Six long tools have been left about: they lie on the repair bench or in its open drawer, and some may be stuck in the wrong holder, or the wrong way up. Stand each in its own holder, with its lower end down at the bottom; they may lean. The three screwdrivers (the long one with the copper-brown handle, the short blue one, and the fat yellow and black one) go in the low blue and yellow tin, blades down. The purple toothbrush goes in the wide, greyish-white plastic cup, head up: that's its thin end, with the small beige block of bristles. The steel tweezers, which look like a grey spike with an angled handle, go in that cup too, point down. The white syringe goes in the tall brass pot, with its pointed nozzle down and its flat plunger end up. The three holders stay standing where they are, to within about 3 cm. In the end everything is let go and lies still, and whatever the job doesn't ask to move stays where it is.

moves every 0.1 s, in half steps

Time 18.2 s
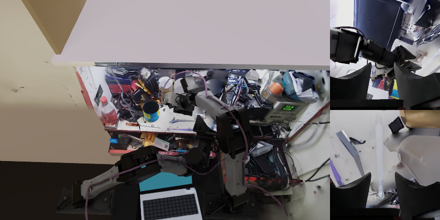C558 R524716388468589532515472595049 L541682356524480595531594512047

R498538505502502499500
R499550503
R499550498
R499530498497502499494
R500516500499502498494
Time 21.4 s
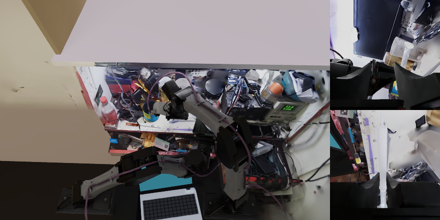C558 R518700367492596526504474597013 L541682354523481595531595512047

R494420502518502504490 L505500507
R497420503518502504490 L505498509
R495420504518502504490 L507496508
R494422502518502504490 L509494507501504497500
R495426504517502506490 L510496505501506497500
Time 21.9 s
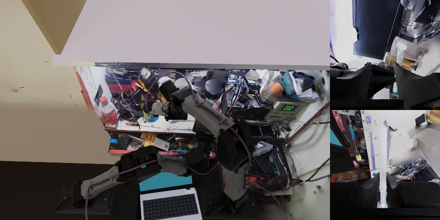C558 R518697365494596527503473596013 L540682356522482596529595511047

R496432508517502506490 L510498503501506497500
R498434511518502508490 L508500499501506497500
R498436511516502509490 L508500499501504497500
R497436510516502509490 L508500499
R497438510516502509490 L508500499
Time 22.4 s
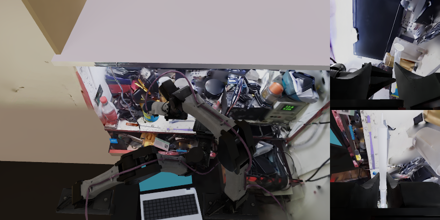C558 R518694365494595530503471596013 L541682356523481596530595511047

R497446510514502508490 L506500498
R498466505508500504490 L504500499
R501492502
R502506499
R499508498
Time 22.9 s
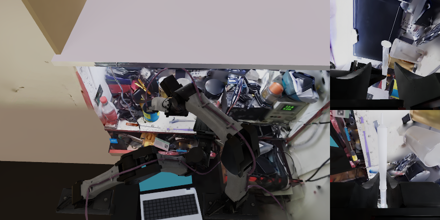C558 R517688366491593535505465594013 L541682356524481595530595511047

R500508500
R500508500
R500508500
R500508500
R500506500
R500506500
R500506500
R500506500
R500506500 L505500513501500502500
R500506500 L512500527502500506500
R500506500 L510498526
R500506500 L507494530
R500506500 L508490527
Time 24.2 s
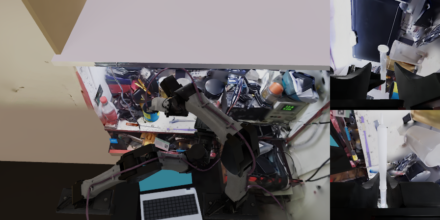C558 R518688366491593534505466594013 L543683360524481595528595512047

R500504500 L510490526
L507492525501502502500
L505494519
L504494518
L506492517
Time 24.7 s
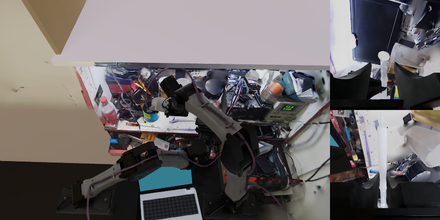C558 R518688366491594534505466594013 L544682364525481595527596512047

L507492519
L504494518
L501496515500500500493
L502498510500500500493
L500498506500500500489
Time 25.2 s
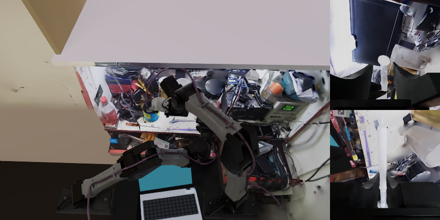C558 R518688366491594534504466594013 L545681366525481595527596512039

L499498504500500500492
L499498504500500500486
L499498504500500500490
L499498504500498500495
L499498503
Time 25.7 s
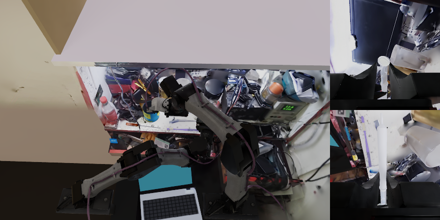C558 R518688366491594534504466594013 L545681366525481595527595512024

hold
hold
hold
L500500500500500500476
L500500500500500500476
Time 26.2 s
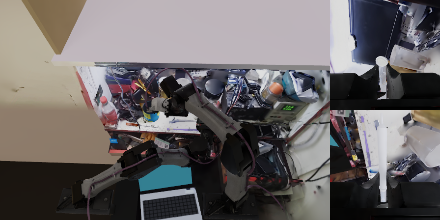C558 R518688366492594534504466594013 L545682366525481595527596512013

L497494499500500500487
L497494499500500500487
L497494499500500500487
R500500500500502500526 L497494499
R500500500500502500526 L497494499
R500500500500502500520 L497494499
L497494499
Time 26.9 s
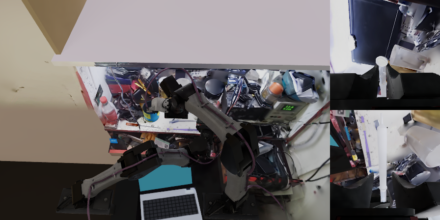C558 R518689366492594534504466594038 L545682366525482595527596512013

L497494499
L497494499
L497494499
R501486496 L497494499
R503474490 L497494499
R502450482 L500492500
R499422481506500504500 L500490500
R492410467516504509500 L500490500
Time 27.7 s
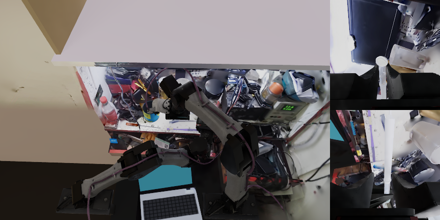C558 R519686362495595530504470595038 L545683366525482595526596511013

R491408452524508514500 L500488500
R495414446524510514500 L500490500
R515416443523514515500 L500494500
R532422448521518516500
R537432450518520515500
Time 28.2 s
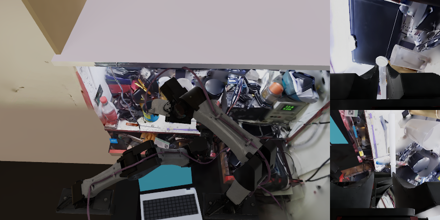C558 R519672352489590542512460591038 L545681366525482595527596511013

R550432456519520517500
R562436460517520517500
R574438462515520518500
R559452474511516513500
R566460478509516514500
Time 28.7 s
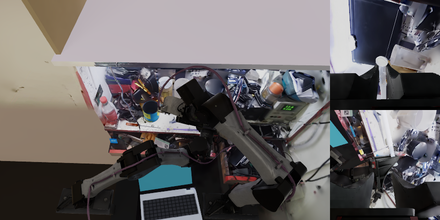C558 R528662346485585551525454585038 L545681366525482595527596511013

R573470478507516512500
R587468475508518516500
R565470474507512514500
R563474475507510514500
R568484477505510515500
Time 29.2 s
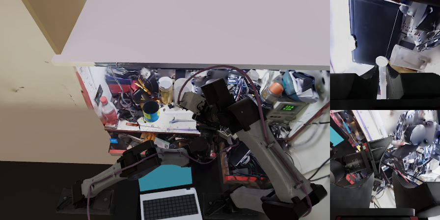C558 R544657344486581557541452578038 L545681366525482595527596511013

R583486476506514517500
R560482478505506515500
R554484480507504514500
R561490480507506514500
R575492477508510516500
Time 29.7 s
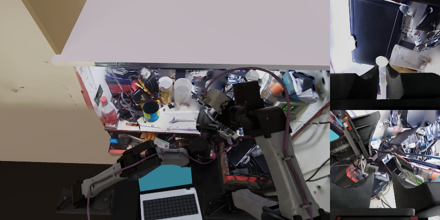C558 R561656341488579561557455569038 L545681366525482595527596511013

R553488481509504514500
R546492481509502514500 L496490506502500493490
R553498481510504516500 L492478514502500489490
R566500478510508516500 L488468519503502486490
R543496484511502513500 L488466519503502484490
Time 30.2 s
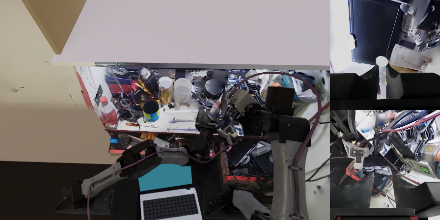C558 R577656337490576564570459559038 L544681368524481595527595512013

R539498484513500512500 L482444528504504475490
R544504482514502514500 L478424534505508466490
R552504479514506514500 L475414537506510464490
R524498489514498508500 L472412540505510462490
R499492496512490504500 L475420541506512464490
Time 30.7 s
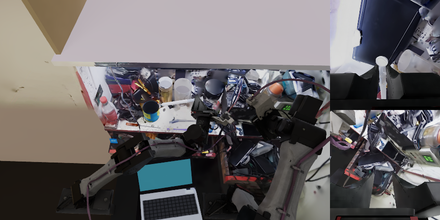C558 R588659334490573568578464551038 L538666376521474594545588514013

R487490498509488501500 L476428541506512464490
R489490498509492501500 L486450531503512473490
R490490497508494499500 L486442531504512471490
R492490496506496500500 L482430532505512466490
R495492498506496498500 L476414539507512461490
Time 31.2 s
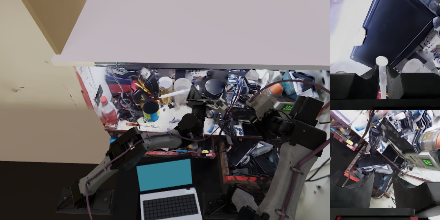C558 R587658334487571569577463552038 L534658383519471594557581513013

R497496499 L479426531507510468490
L478426534507510466490
L481430535504512464490
L476428541505512462490
L465424549506512453490
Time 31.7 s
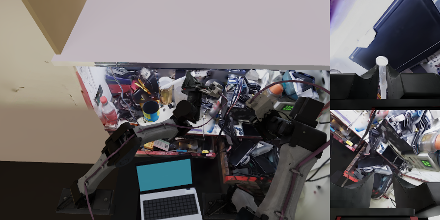C558 R586657334487570570576462553038 L528645392514465593574566513013

L460426555504514447490
L473444542504512458490
L470464541501512455490
L469482543499512449490
L456504548493510445490
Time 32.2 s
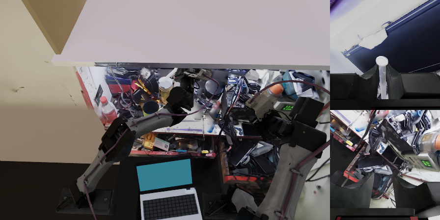C558 R586657334487570570576462553038 L519638403507463593589544511013

L442514551489504442490
L457514535491502457490
L458530526487500460490
L460550525484500461490
L462558525483500464490
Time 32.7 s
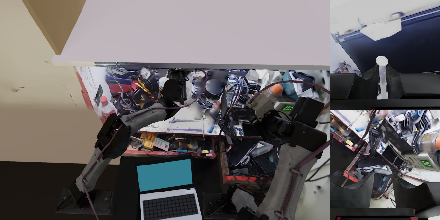C558 R586657334487570570576461553038 L511641410499468595597523509013

L459574528482496468490
L463584526483496470490
L468594524481496473490
L476574517484496478490
L486578514485498482490
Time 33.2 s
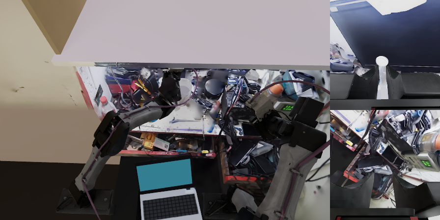C558 R586657334487570570576461553038 L503654416491480598599507511013

L492590514486498484490
L496588512485498488490
L500596513486498490490
L505608513485498493490
L509614512484498497490
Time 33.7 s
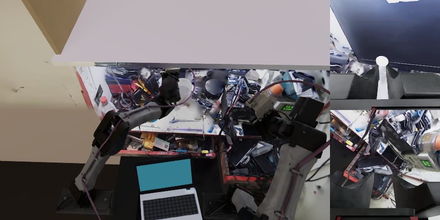C558 R586657334487570570576461553038 L502659417489485598599497511013

L510620511482500502490
L508604510484500504490
L505586507489498504490
L504576505489498506539
L502578506489498506539
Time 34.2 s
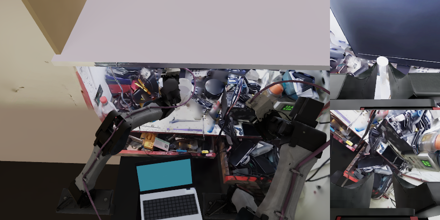C558 R586657334487570570576461553038 L503664418489488599599496511035

L504574505489498506530
L504574505490498508500
L502566506492498507500
L501544502493500505500
L499518498
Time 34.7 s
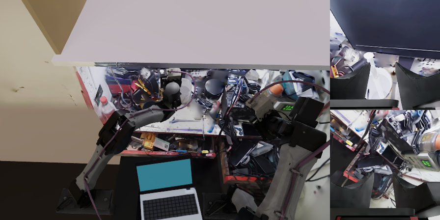C558 R587657334487570570576461553038 L504673418488492599599499512051

L501484485
L502466471
L504440454
L507404438505500496500
L510378435510502492500
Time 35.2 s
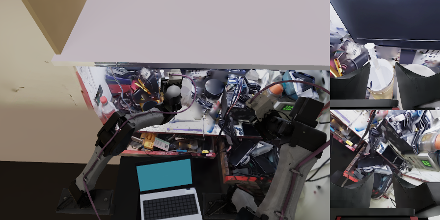C558 R587657334487570570576461553038 L504675413488495599599503512051

L493378428509502490488
L472398423504502494488
L465418428501502497493
R489506504498496501493 L460428425
R477514508496492499493 L455438423502504495500
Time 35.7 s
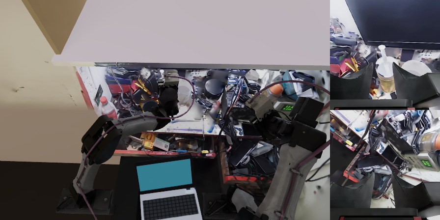C558 R587657334487570570576461553035 L500665402490496599599503511040

R473520512494490500500 L450444420502504493500
R477516508494494502500 L466442442505504490500
R468522512492492501500 L464442443504504488500
R454534519487488500500 L457452435503506490500
R442544523484484502500 L449456425502506493500
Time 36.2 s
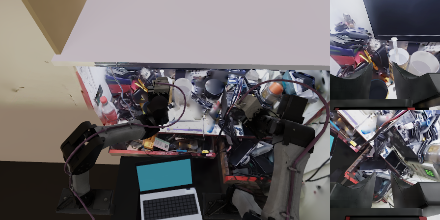C558 R579662337481573566569462562031 L489663388491499600600504509040

R439550525481484501500 L452452426504506492500
R437554525480484499500 L453454430504506492500
R432554525480484499500 L454462434502506493500
R457540516485492499500 L469468452502506493500
R455540516485492499500 L473468455504504492500
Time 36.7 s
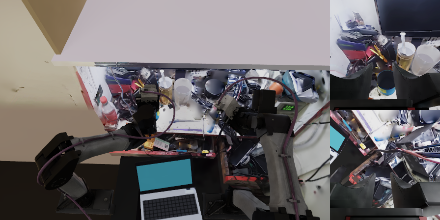C558 R566670342474579555559468574031 L480660377494500600600503506040

R446540522484488497500 L470472453504504492500
R431550525480484499500 L463474445502506495500
R453540517484490497500 L472470459504504494500
R453536517486490497500 L474470463504504492500
R444536522486488497500 L473478461502504495500
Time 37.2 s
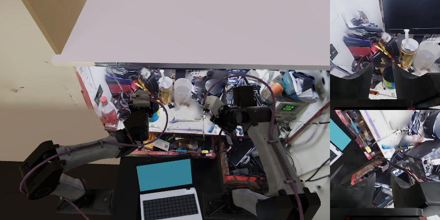C558 R557677346470583546551473582031 L475659370496501600600503504040

R429544528484484497500 L466478455502504495500
R449530523489490498500 L477472466504504494500
R448520526490490497500 L476474470504504494500
R439516531493488498500 L474482469502504495500
R423522539490484497500 L469484467503504497500
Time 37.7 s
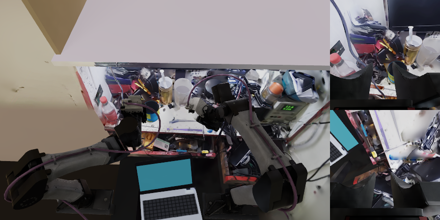C558 R544687350468589532539482590031 L468659364497501600600503503040

R443512529493490498500 L478478474502504495500
R443512529496490499500 L479482478502506495500
R436514534496488499500 L477484479502506495500
R420524538493484498500 L472484476502506495500
R440518528495488498500 L483482483505506496500
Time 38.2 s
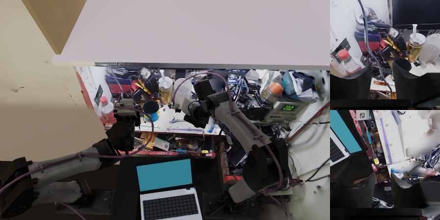C558 R532693354467592522529488595031 L463659360497502600600503503040

R439518526495488498500 L484484485505506496500
R433518531496486499500 L482488485503506497500
R419528534493484498500 L476484486503506497500
R440526522493488498500 L481482490505504496500
R439526520493488498500 L483484489503506497500
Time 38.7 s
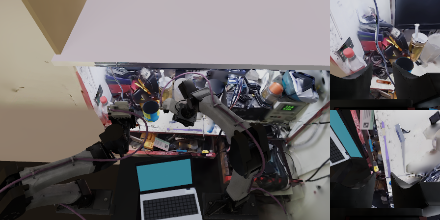C558 R522699359468593515521492597031 L459659358498501600600502502040

R434528522494486500500 L483488489503506497500
R420538525491482499500 L479484489503506497500
R439532514491486499500 L486484490503504497500
R447532513494488500500 L488488491503506497500
R452528513494488502500 L488490491503506497500
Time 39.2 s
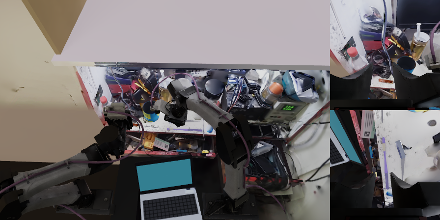C558 R512707363469595508514496599031 L456659357499501600600502501040

R448530515495488504500 L486490490503506497500
R450532510494488502500 L488488491503504497500
R457524505497490503500 L491488493
R463518505498492505500 L491490493
R470516505499494504500 L491490493
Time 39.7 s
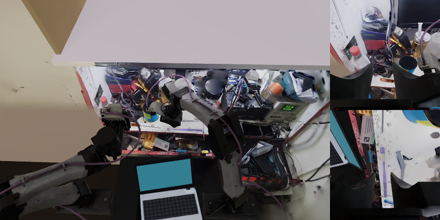C558 R508712364470595505511498599031 L454659356499501600600502501040

R474518505499494504500 L491490493503504497500
R475522503499494504500 L491490493503504497500
R478524497497494503500 L491490493504506499500
R480530492494494502500 L491488493504506499500
R483532489494494500500 L493490494
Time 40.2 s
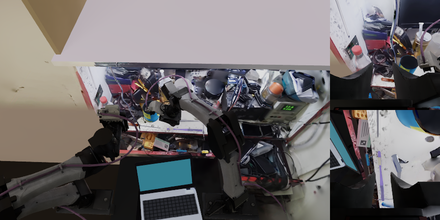C558 R506713366468595507511496599031 L452659355499501600600501501040

R484530487494494500500 L498490494
R486526484492494501500 L499490496
R486524486492494501500 L499488496
R486522486494494500500 L499488496
R486522486494494500500 L499490496
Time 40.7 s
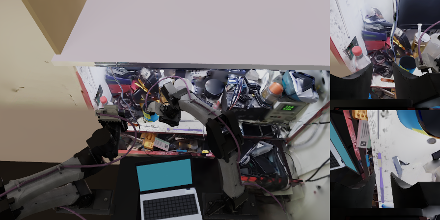C558 R505715366468595506510497599031 L452658355501500600600500499040

R490516489494496500500 L499496498
R493510492
R497504497
hold
hold
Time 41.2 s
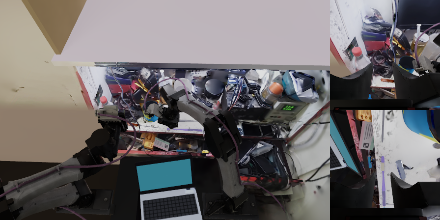C558 R504717364468595504509499600031 L452658355502499600600501498040

hold
R498512501
R496526501
R496542499
R498554494
R500548494
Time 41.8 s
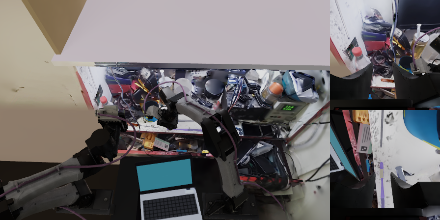C558 R503723365467594504508498600031 L452658355502499600600501498040

R501540496
R501524497
R501514497
R503506497
R502504499
R502504499499502498491
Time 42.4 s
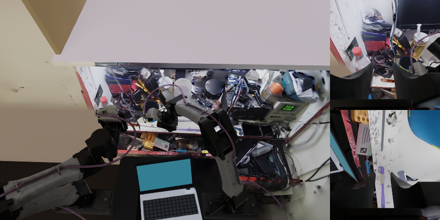C558 R503726365468595503508499600031 L452658355502499600600501498040

R502504499499502498491
R504504499499502498473
R504504499499502498478
R503504497499502498492
R503504497499502498495
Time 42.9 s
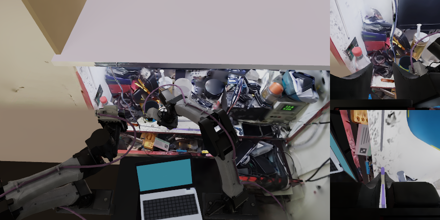C558 R503726365467594504508499600006 L452658355502499600600501498040

R503504497499500498495
R503504497499500498495
R503492497
R503482497
R503466501503500501495
R501450508506502504495
R499452509508502505495
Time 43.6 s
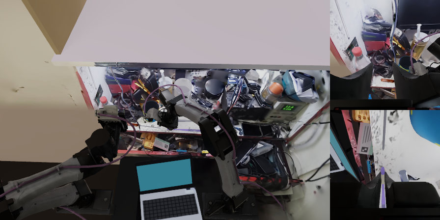C558 R503726364469595502508500600006 L452658355502499600600501498040

R497452514508502505495
R495452515509502507495
R495452515511500507495
R495452517511500507495
R495452517511500507495
